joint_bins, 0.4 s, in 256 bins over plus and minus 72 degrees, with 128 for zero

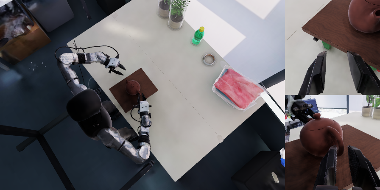R joints -35 -72 65 -20 68 -21 15, 273 -36 144, 48 87 -8, 87 -49 -10, 17. L joints -83 99 -105 -13 -76 -6 -37, 279 147 142, 43 -75 -50, -87 -50 0, 32. Camera 107 -282 1257, 15 21 -97, 79 -61 -1

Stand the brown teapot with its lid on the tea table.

128 128 128 128 128 129 128 49 128 128 128 128 128 128 128 101
